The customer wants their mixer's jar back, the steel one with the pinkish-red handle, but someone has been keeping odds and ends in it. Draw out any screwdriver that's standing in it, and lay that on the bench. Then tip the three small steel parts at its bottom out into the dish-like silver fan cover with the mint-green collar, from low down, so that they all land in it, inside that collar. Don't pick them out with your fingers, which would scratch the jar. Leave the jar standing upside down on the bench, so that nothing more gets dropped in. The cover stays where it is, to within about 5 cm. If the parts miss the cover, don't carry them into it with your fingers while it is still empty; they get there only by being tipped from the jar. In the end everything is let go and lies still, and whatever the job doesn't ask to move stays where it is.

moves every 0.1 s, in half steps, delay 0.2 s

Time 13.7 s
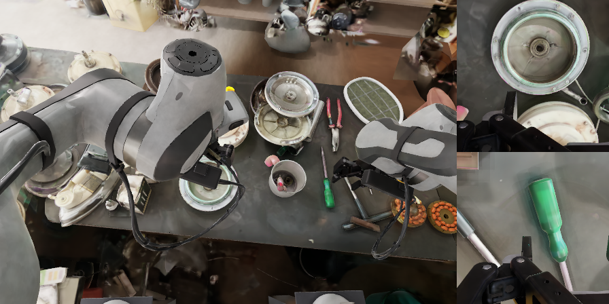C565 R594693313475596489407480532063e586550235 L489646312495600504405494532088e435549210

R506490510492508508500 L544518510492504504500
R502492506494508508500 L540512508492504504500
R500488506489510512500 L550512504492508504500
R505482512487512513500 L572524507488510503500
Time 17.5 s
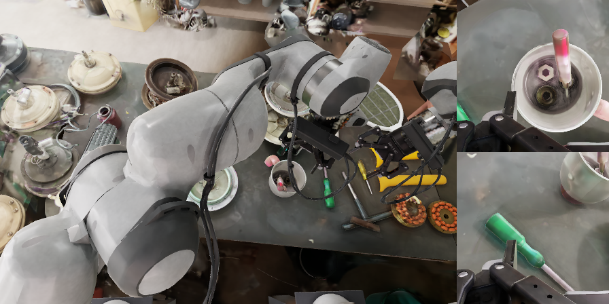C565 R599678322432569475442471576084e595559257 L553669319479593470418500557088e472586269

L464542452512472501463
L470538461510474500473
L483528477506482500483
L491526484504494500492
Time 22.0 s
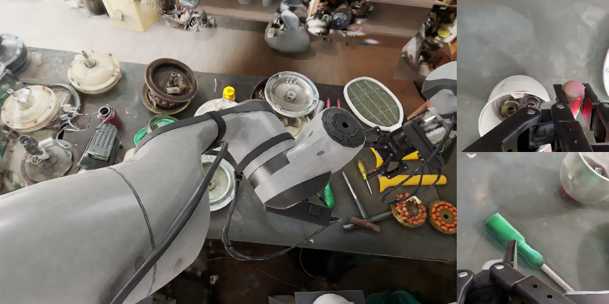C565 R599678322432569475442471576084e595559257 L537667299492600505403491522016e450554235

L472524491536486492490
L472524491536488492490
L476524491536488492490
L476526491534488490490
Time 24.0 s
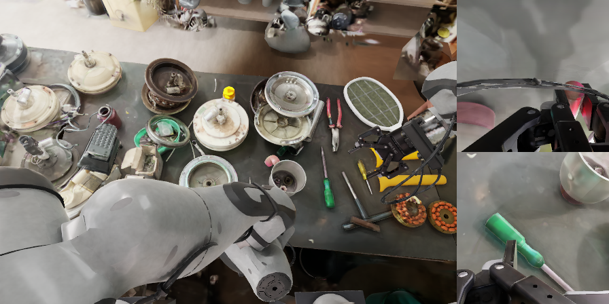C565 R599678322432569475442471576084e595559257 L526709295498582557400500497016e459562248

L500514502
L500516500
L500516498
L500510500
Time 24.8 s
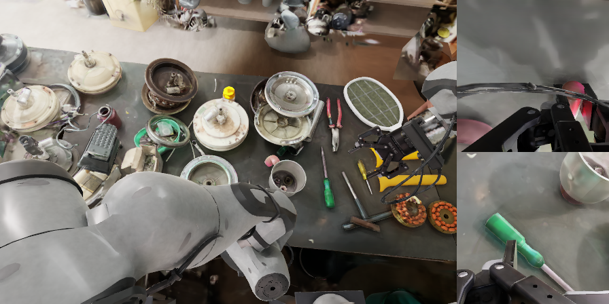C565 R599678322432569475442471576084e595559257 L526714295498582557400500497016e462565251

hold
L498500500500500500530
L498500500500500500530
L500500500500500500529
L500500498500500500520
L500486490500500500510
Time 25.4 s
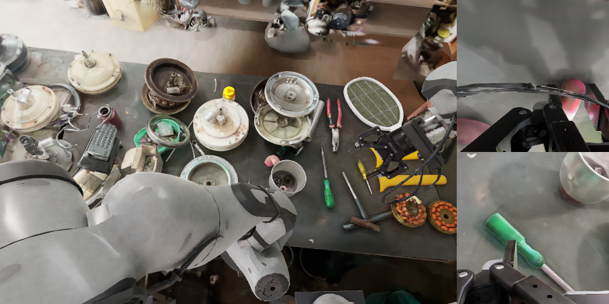C565 R599678322432569475442471576084e595559257 L526714295498582557400500497031e462565251

L499472484
L499432486496496500500
L498402496490490498500
L498386504488488497500
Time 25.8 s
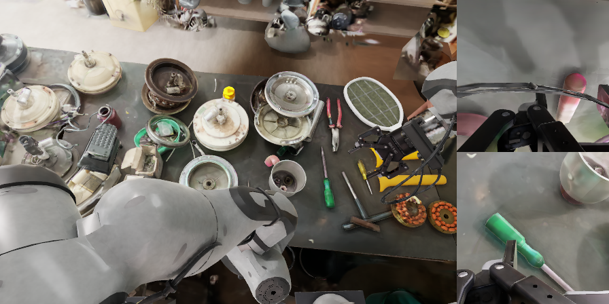C565 R599678322432569475442471576084e595559257 L526710293499582557400501496046e460562247

L494394502488488497500
L496410496486488497500
L502412500486488497500
L504430510482486495500
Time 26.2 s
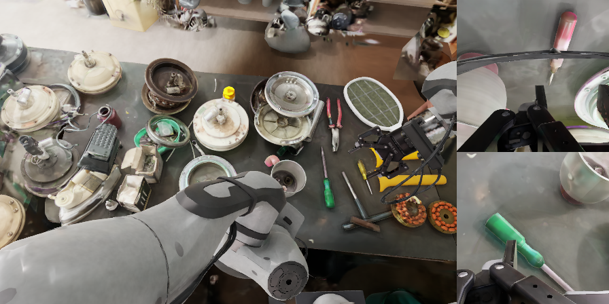C565 R599678322432569475442471576084e595559257 L526688294497586551401504487046e449553231

L509448514480482495500
L517472527478480493508
L523484533476478493508
L526496535474478493510
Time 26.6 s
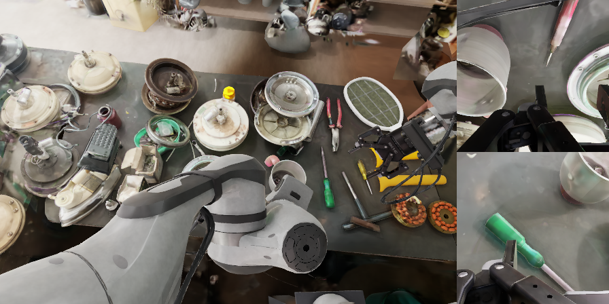C565 R599678322432569475442471576084e595559257 L528673296495592540404506475047e444550223

L528498537474478493505
L528496537474476491510
L526498535474476491505
L526496535474476491509
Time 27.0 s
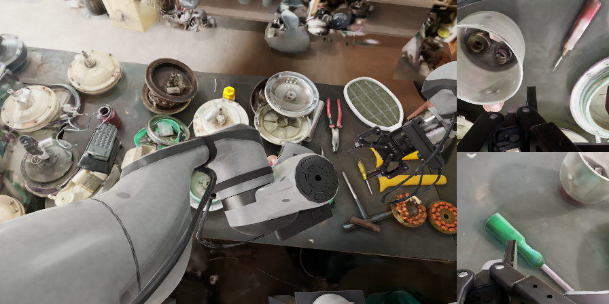C565 R599678322432569475442471576084e595559257 L533672304496597523410507456059e447552232

L528496535474478491505
L530496535474478491508
L528496537474476491505
L530496535474476491508
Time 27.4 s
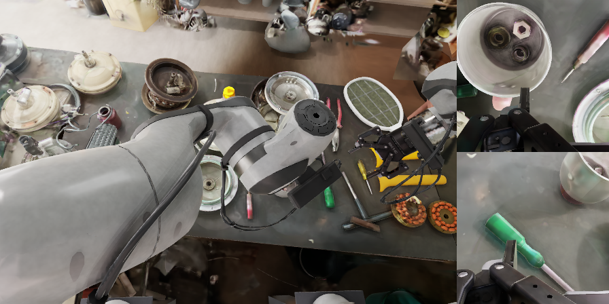C565 R599678322432569475442471576084e595559257 L538671312501600505420504440069e451556243

L530494535474476491505
L519496519484488495500
L515498517486490495500
L517496515486486493500
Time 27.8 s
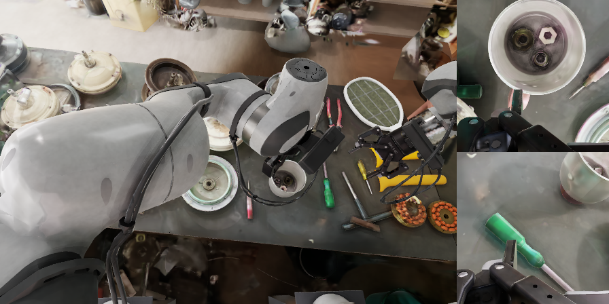C565 R599678322432569475442471576084e595559257 L543671320507599489432497427078e453562253

L519496525484486493500
L511500515490492498500
L512496507492494498509
L512494507492494496509
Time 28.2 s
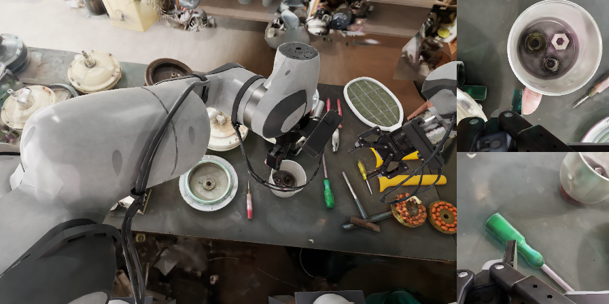C565 R599678322432569475442471576084e595559257 L546670324512597481439493421078e454566259

L509498512490492496507
L509502512490494496500
L512498511490494498500
L512494511490494498500
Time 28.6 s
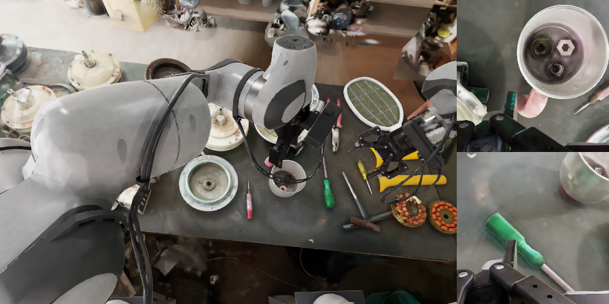C565 R599678322432569475442471576084e595559257 L547670326515596477443490418087e455568262

L508496506494496498500
L504500500
hold
hold
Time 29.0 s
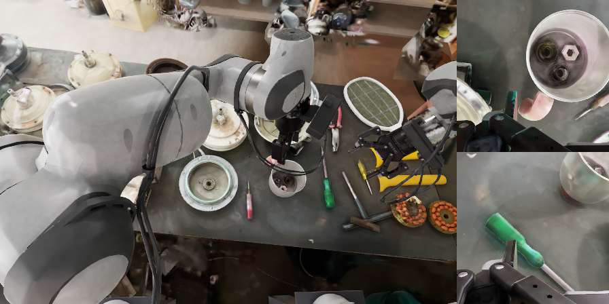C565 R599678322432569475442471576084e595559257 L549670328517595474446487417087e456571264

hold
hold
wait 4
L516524505500498498469
L532550509500498498469
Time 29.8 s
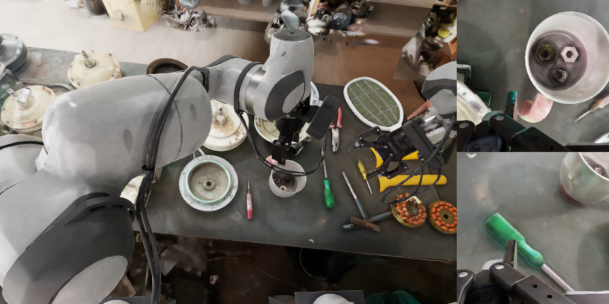C565 R599678322432569475442471576084e595559257 L549670328518595473446487417087e456571265

L536558510500498500473
L532556509500500502460
L526544509502500502468
L524548507502498500478
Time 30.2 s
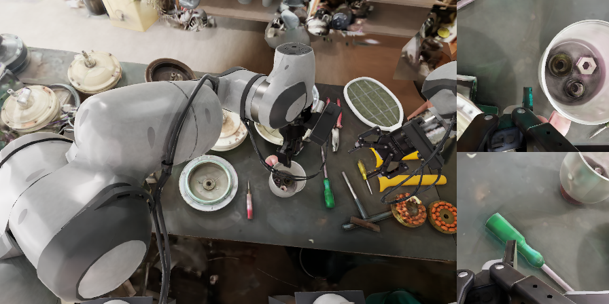C565 R599678322432569475442471576084e595559257 L554679328519594473447487416059e459576268

L516530505500498500487
L506520500
L504518498
L506530494
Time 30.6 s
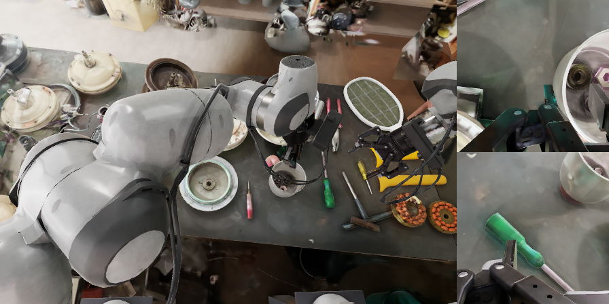C565 R599678322432569475442471576084e595559257 L558687329520594474447487416032e463581271

L508528496
L504516500
L502512500
L502516500
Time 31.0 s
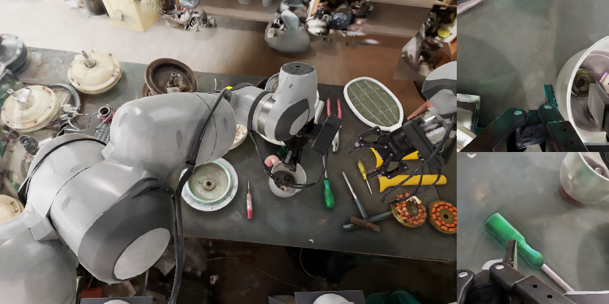C565 R599678322432569475442471576084e595559257 L559691328520594473447487416032e464582272

L504520498
L504518498
L502510500502500502468
L500504502502500502468
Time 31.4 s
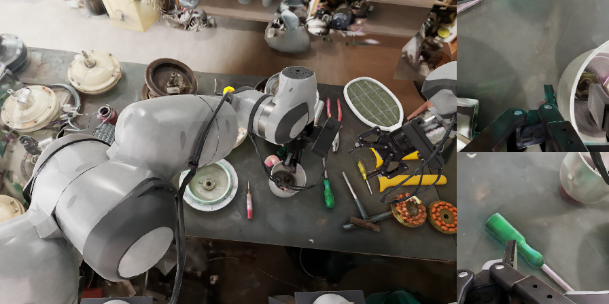C565 R599678322432569475442471576084e595559257 L560694327520594473447487416032e464583272

L500502502502500502472
L500500502500500500482
L500500502500500500492
L500502500500500500493
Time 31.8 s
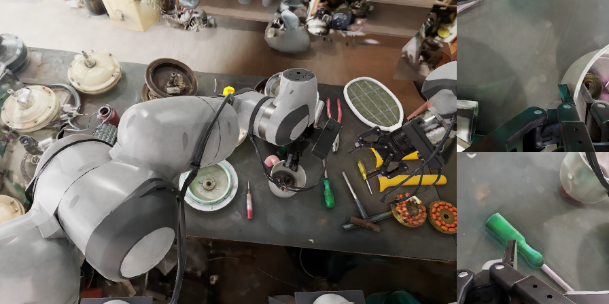C565 R599678322432569475442471576084e595559257 L560695327519595474447487416008e465584272

L500502500500500500493
L500478500500500500493
L500454500
L500434500
L498430498
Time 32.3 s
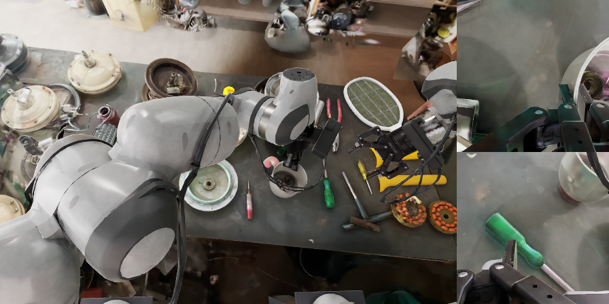C565 R599678322432569475442471576084e595559257 L560693327519595474447488416007e465583272

L500440498
L500442500
L500462500
L500484498
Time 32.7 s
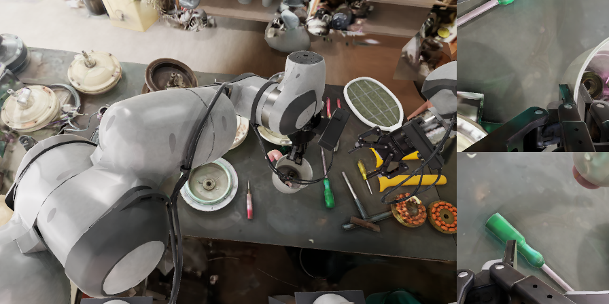C565 R599678322432569475442471576084e595559257 L560681327519595474447488416007e463579269

hold
hold
L502492500
L500494498
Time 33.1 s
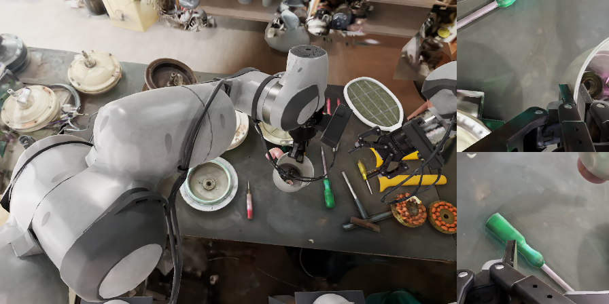C565 R599678322432569475442471576084e595559257 L560678327519595474447487416007e463578268

hold
hold
hold
R486502499496506506500 L484490497507510488493
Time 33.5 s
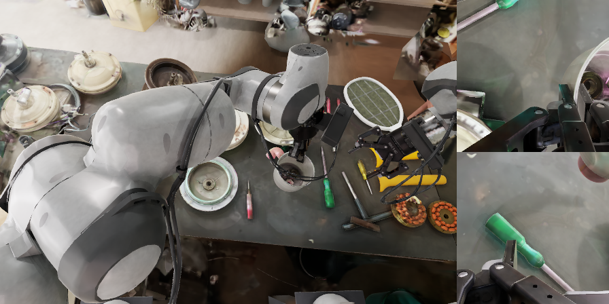C565 R599678322432569475442471576084e595559258 L560677327519595474447487416007e462577267

R472504501490512510500 L470482495511520476493
R462508502487514513500 L456478492515522473493
R462508502489512514500 L458480488513522475493
R460504502489514514500 L468482489513522473493
R460504500489514514500 L464484490513522471493
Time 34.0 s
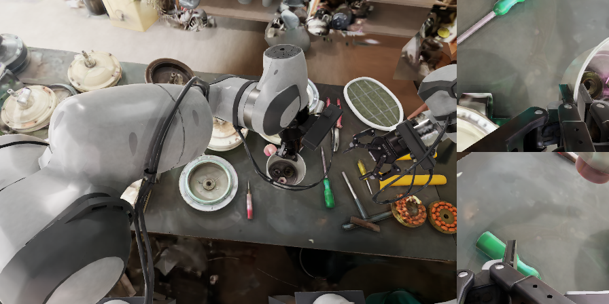C565 R593679322426563475450473582084e595560259 L554674327530593478435503424007e454569263

R458506502489514514500 L460486494515522471493
R456508502487514513500 L462488490515522473493
R454508502487512511500 L464488490515522473493
R454506502489512512500 L462490492515522471493
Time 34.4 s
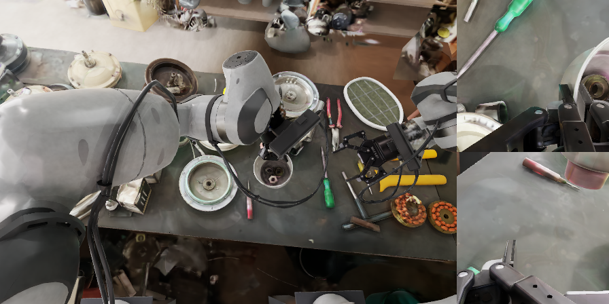C565 R584680322419554478460477589084e595561262 L547670325545587481426524437007e446562258

R452506504489514512500 L460492494515522471493
R452508502489514514500 L460494492515522471493
R448510502489512514500 L462496492515520473493
R446510504489512512500 L460496492515520473493
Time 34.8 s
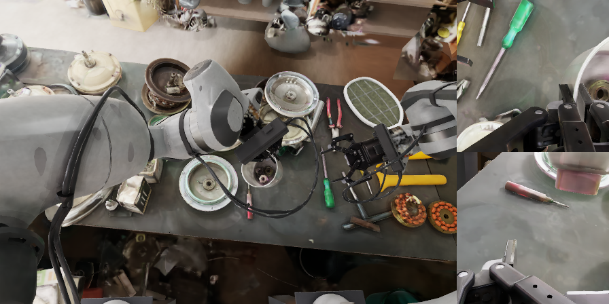C565 R575681322412545481471482594084e595563264 L539669323559579481424546454007e439558253

R446508504489514512500 L460500494515522473493
R446508504489514512500 L460500494515522471493
R446510502489514512500 L458504494515520471493
R444512504489512512500 L458508494515520471493
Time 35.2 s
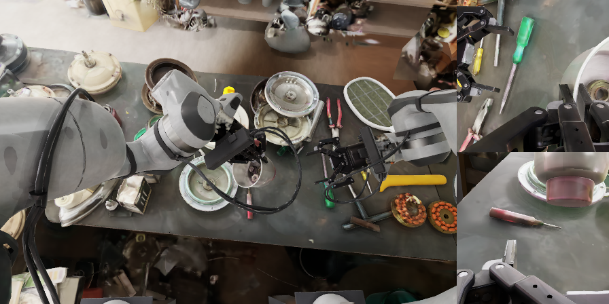C565 R563683321407535486481488597084e594564266 L531668322570568478429565473007e435557251

R446510504492512510500 L462510494513520475493
R454510504492510508500 L468508499511516478493
R464508504494510506500 L474506499509512482493
R480504505498506504500 L486502499504506490493
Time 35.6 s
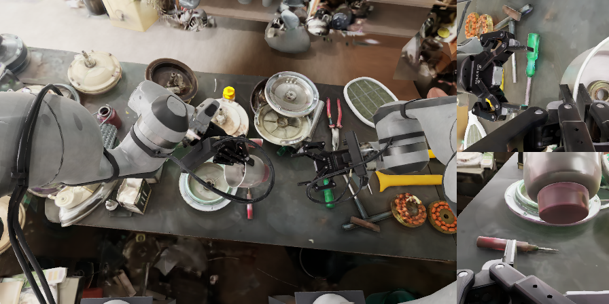C565 R552685321404527491490494599084e593565268 L522670320579556474440580490007e430558254

R484504503498504504500 L488504499504506492493
R484502503498504504500 L490504500506508490493
R480504503498504504500 L484506499504506490493
R484504503498504504500 L486504501502504492493
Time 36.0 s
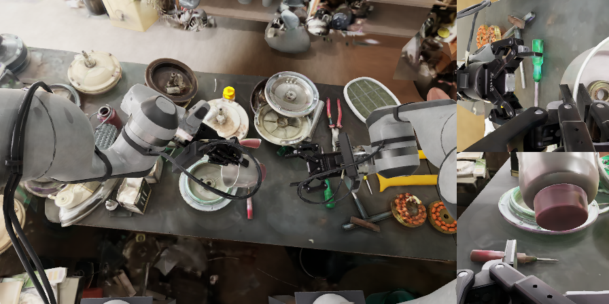C565 R547686321403524494493497600084e592566269 L519671320581551472446584497007e427559256

R486504503 L490502500502506494493
R486504503498504504500 L492502498502506494493
R484502503 L488504501504506492493
R486502503498504502500 L490502502504504494493
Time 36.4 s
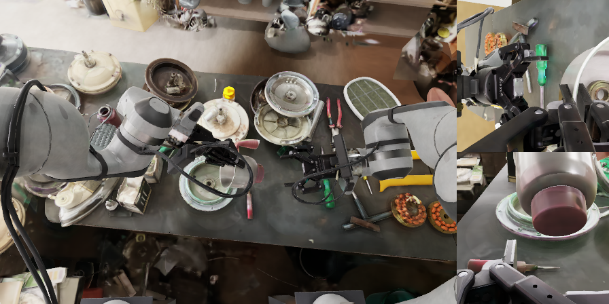C565 R544687321403522496495499600084e591567270 L516672319583547470451587501007e425561258

R494502504 L494500500
hold
hold
hold
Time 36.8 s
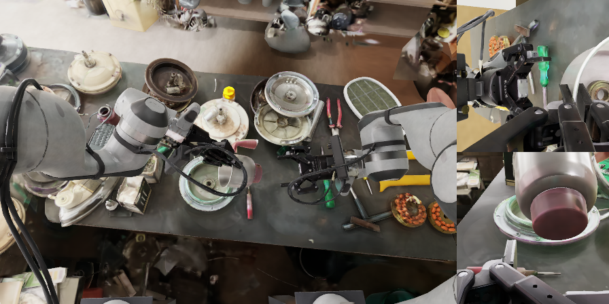C565 R542687321402521497497500600084e590567270 L515672319584545469453588504007e424561259

R472506501
R448510500500500502500
R438514497
R468508501
R482502503
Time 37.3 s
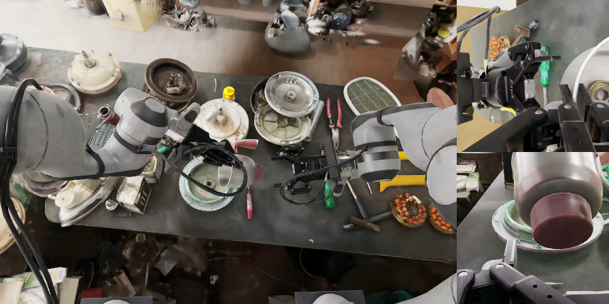C565 R535688321402520497497501600084e589567271 L515672319584545469454588504007e424561259

R480502499502502502500
R468504499
R474508499
R484504501
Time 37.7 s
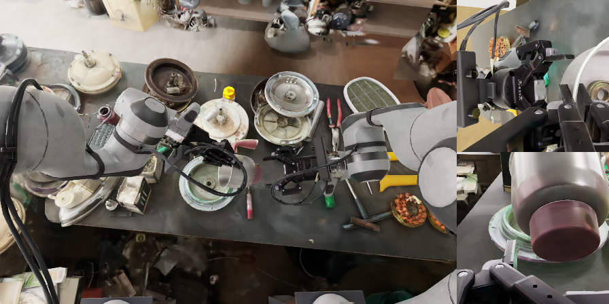C565 R530689321402520497497500600084e587567272 L515672319584545469454588504007e424561259

R486504501
R486504501500500502500
R482504499
R486504501
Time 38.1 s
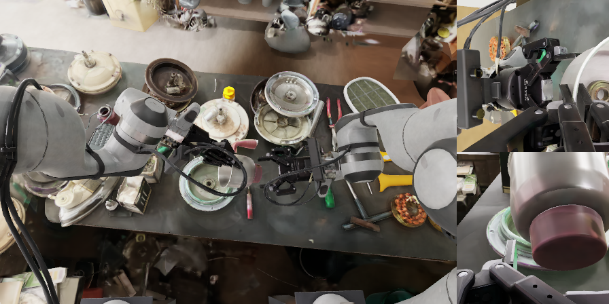C565 R526689321402519497497500600084e586568272 L515672319584545469454588504007e424561259

R492502502500502500460
R496502502500502500460
R498500500500500500460
R498500500500500500460
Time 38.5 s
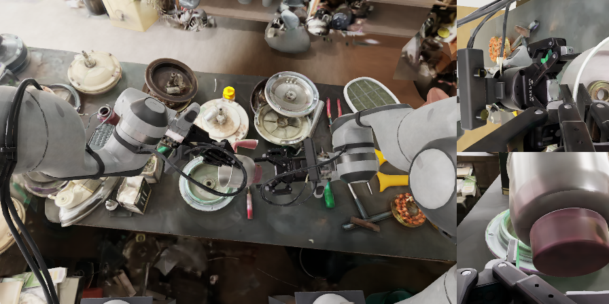C565 R524690321402519497497500600076e585568273 L515672319584545469454588504007e424561259

R498500500500500500460
R498500500500500500460
R498500500500500500460
L500500502500500500525
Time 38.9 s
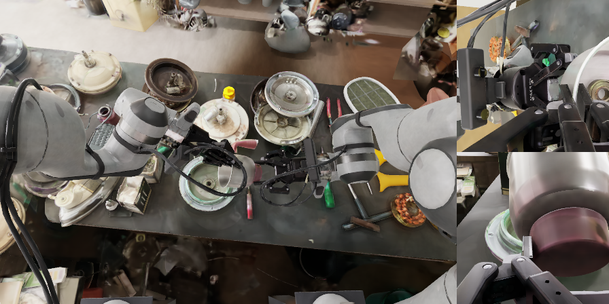C565 R524690321402519498498500600062e585568273 L515672319584545469454588504007e424561259

L500500502500500500525
L500500502500500500523
R500496500 L498504500500500500513
R502494502 L488500503500500500505
